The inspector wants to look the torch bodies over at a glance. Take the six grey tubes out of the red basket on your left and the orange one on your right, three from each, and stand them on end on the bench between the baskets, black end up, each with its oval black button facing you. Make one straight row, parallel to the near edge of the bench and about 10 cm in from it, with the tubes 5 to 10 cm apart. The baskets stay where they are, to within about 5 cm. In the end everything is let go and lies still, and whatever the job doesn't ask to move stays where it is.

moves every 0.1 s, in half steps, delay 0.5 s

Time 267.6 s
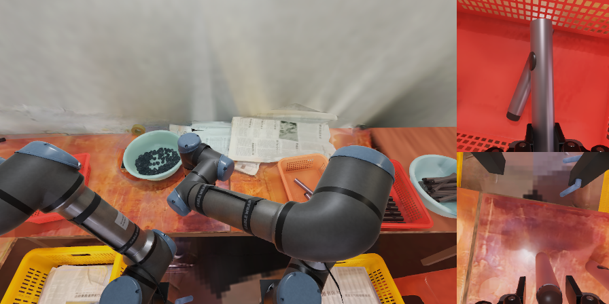C551 R472713362502600493402500480043 L299721372517598508541500409022

R501498502501500502468 L497484497501492502490
R500500500500500500477 L499486498500492500490
R500500500500500500477 L499486498500492500490
R500500500500500500477 L499488498500492500490
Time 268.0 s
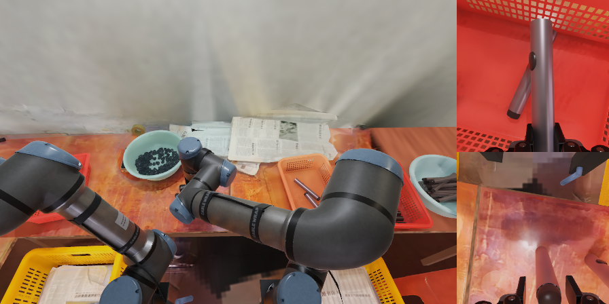C551 R472712363501600500402500480032 L299719372516598508546500411022

L499488498500494500490
R500498500 L497484500501492502490
R500494500 L497480500501490502490
R500494500 L497482500501490502490
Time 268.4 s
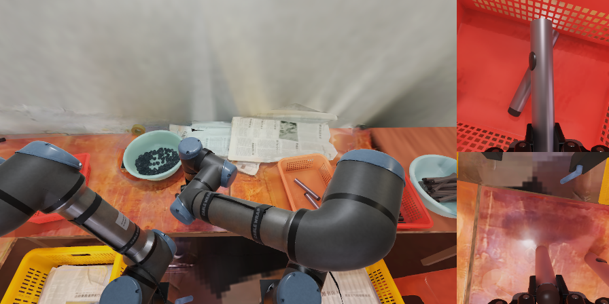C551 R472712363500600500402500481023 L299718372516598509549500413022

R500494500 L499484498501492502490
R498496501 L499490498
L499492498
L499494498
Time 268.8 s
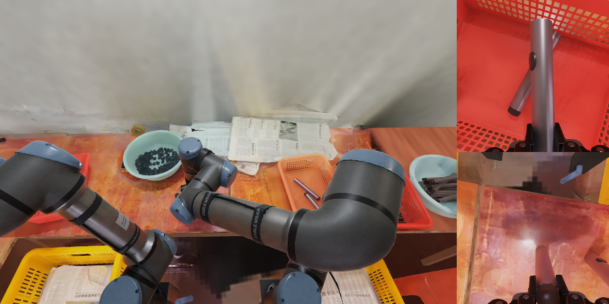C551 R472712363500600500402500481023 L299717372516598509551499414022

L499496498
L499496498
hold
R500500500500472500490 L499494498500496500490
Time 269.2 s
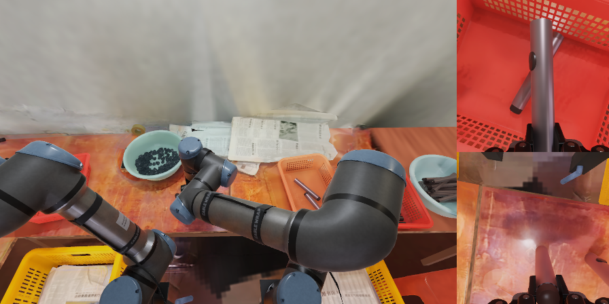C551 R472711363500600500402500481023 L299716372515598510554500416022

R500500500500444500490 L499490498500494500490
R500500500500402500490 L500486500499490498490
R500500500500368500490 L500484500499488498490
R500500500500344500490 L500482500499486498490
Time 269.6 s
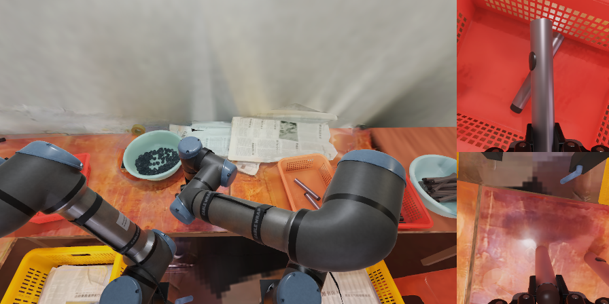C551 R472711363500600500402500481023 L299715372515598510555500416022

R500500500500330500490 L498480501500484500490
R499500498500324500490 L498478501500484500490
R499502498500320500490 L498478501500484500490
R499502498499318498490 L500478500500484500490
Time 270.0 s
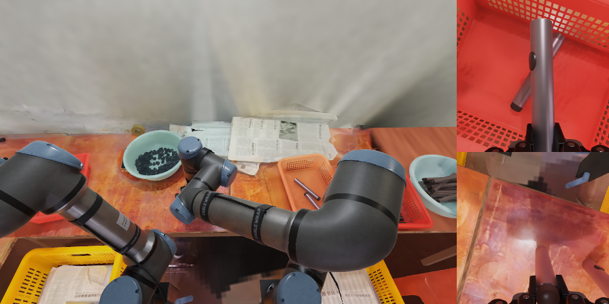C551 R472711363500600500408500461023 L299714372515598510557500418022

R500502497499316498490 L500478500500484500490
R500502497499312498490 L498480501500484500490
R500502497499310498490 L500480503500484500490
R500502497500322500490 L500480503500484500490
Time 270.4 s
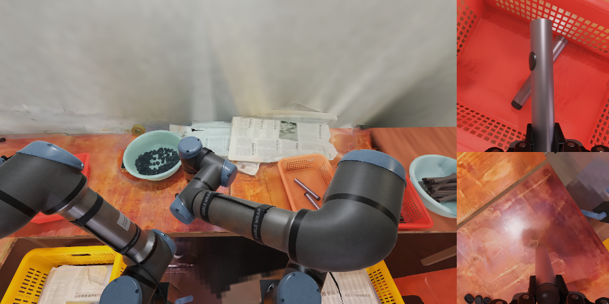C551 R472711363500600500453500412023 L299712372514598511562500421022

R499502498498336501490 L500480503500484500490
R499504498498376501490 L498478501500486500490
R500506497498416501490 L498478501500486500490
R500506497500454500490 L498478501500486500490
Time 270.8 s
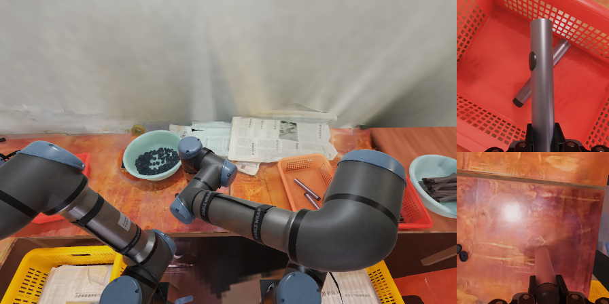C551 R472711363500600500531500405023 L299709372514598512568500426022

R502508499499478498490 L498480501500484500490
R502508499499490498520 L498480501500484500490
R502506499499496498520 L498480501500484500490
R502506499499498498520 L500478500500484500490
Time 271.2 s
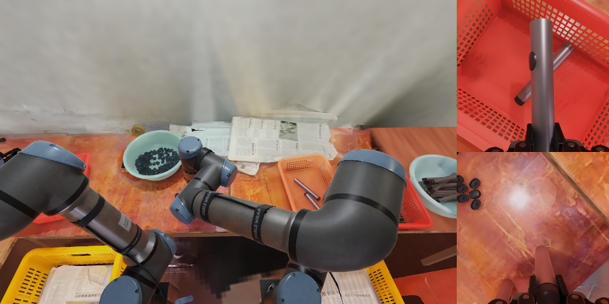C551 R472711363500600500580500441023 L299707372513598513572500431022

R502504499500498500520 L500478500500484500490
R500496497500500500518 L498476501500484500490
R500488497 L498476501500482500490
R502478499 L498472501500480500490
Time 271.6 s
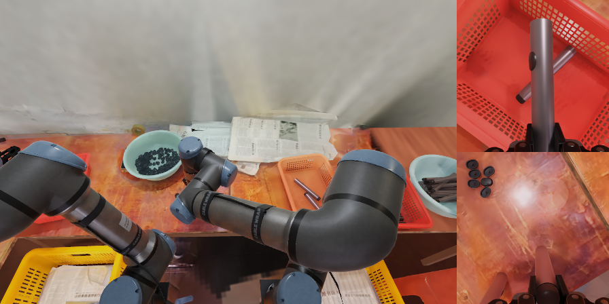C551 R472711363500600500586500448023 L299704372512598514577500436022

R502468499 L498470501500478500490
R500458500 L498464501500474500490
R498454501 L498460501500470500490
R498450501 L498456501500466500490
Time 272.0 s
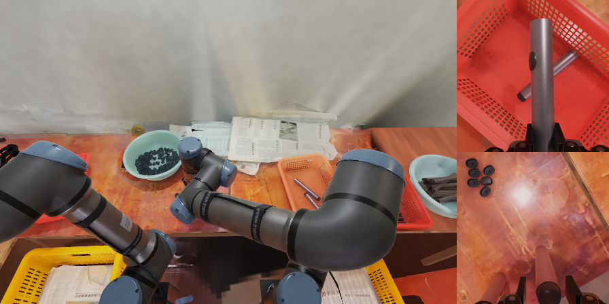C551 R472712363500600500586500449043 L299702372511598514580500441022

R498458501 L498462501500472500490
R500460500 L498464501500472500490
R500460500 L498464501500472500490
R500470500 L498474501500480500490
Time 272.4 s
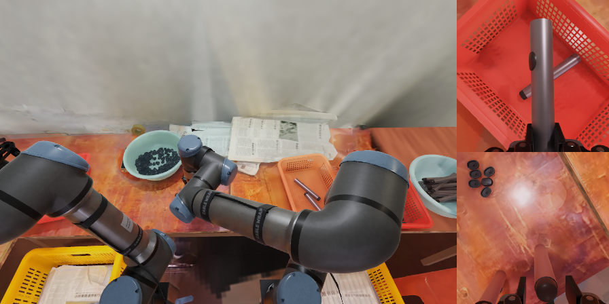C551 R472708363500600500586500449043 L299698372509598516586500450022

R499478498 L498482501500486500490
R499486498 L498488501500492500490
R500492500 L500494500
R500494500
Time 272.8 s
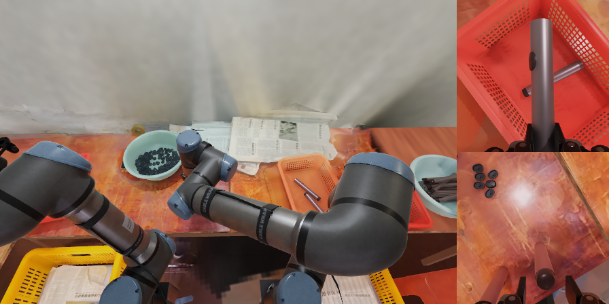C551 R472703363500600500586500449043 L299693372507598517592500461022

R500496500
hold
hold
hold
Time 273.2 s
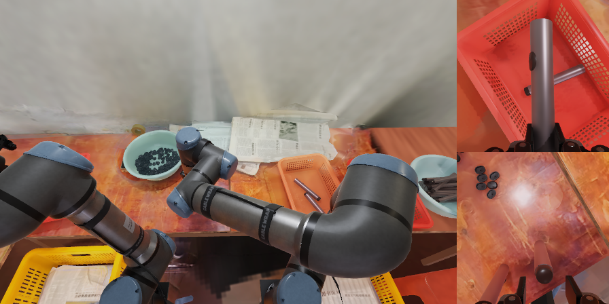C551 R472701363500600500586500449043 L299691372506598517594500466022

hold
hold
hold
R504502505499502498500
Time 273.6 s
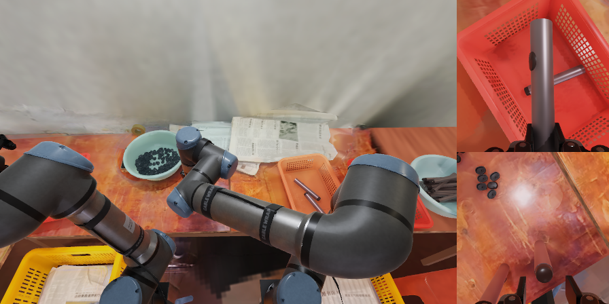C551 R472700363500600500586500448043 L299691372506598517594500467022

R518504516499512496500
R543510534498528491500
R574518556496546485500
R609522577495566478500
R641528592496582473500
R674530601495598468500
R705534604495612463500
R733534600494622458500
R686526574495596465500
R701526564495600463500
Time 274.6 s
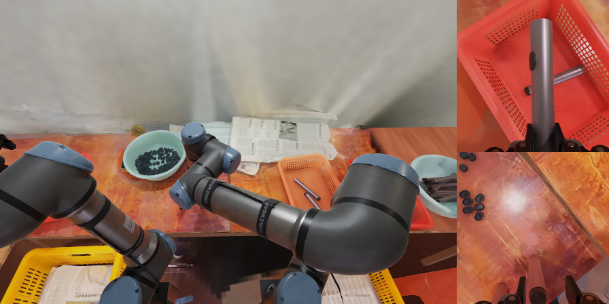C551 R482702370506600498573494432043 L299691372506598517594500467022

R718524553494606458500
R744526544495618453500
R700520531495594463500
R710518518494596458500
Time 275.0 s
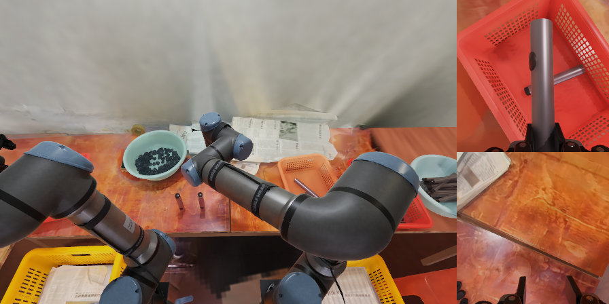C551 R506706382519598489532484407043 L299691372506598517594500467022

R716516506493598457500
R731516493492604452500
R737514481493604449500
R728512470493600449500
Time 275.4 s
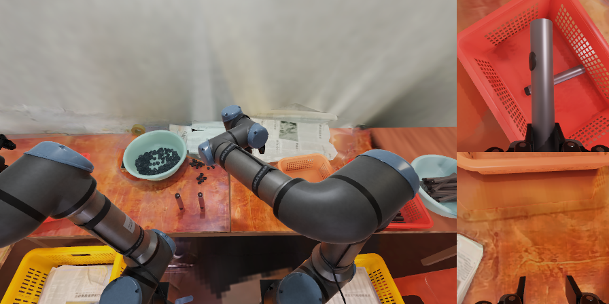C551 R528708388527594479493480402043 L299691372506598517594500467022

R706510462492590452500
R678508459492578458500
R645506463494562467500
R604504470494544477500
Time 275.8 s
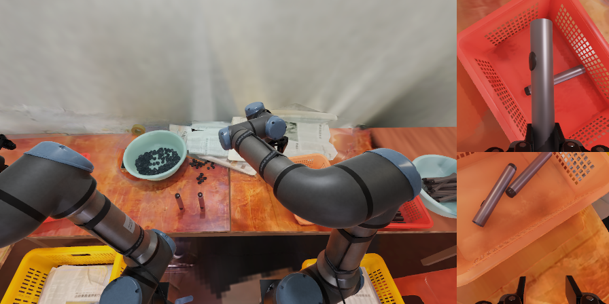C551 R553710389531588465451483415043 L299691372506598517594500467022

R568504479496528485500
R540502489497516490500
R521502494498508494500
R512502496
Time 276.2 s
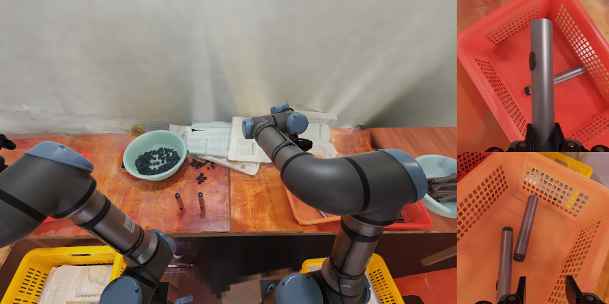C551 R579711386531581450420494441043 L299691372506598517594500467022

R506502498
R504502499
R504502499
hold
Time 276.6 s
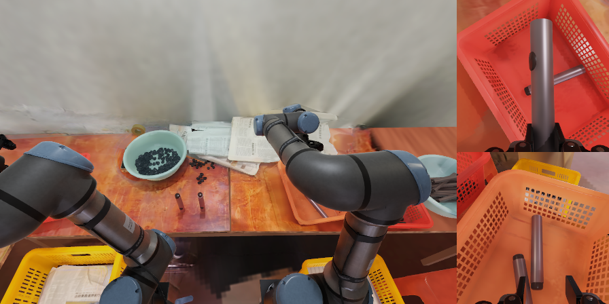C551 R589711383529577444412500453043 L299691372506598517594500467022

hold
hold
hold
hold
